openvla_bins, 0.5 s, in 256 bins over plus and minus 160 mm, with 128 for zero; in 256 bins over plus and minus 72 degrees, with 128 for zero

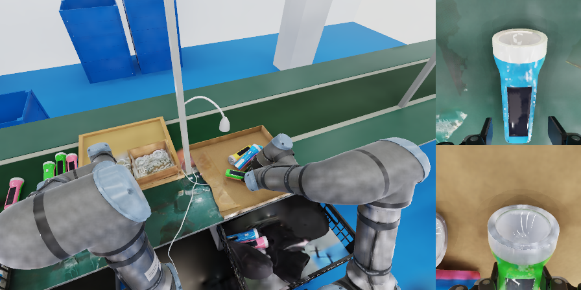R 133 156 1139, -41 55 73, -27 69 -67, 42. L -388 295 953, 13 90 41, 93 -26 28, 60. Camera 962, 1 -70 -72

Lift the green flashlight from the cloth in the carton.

128 120 120 128 128 128 3 128 128 128 128 128 128 176
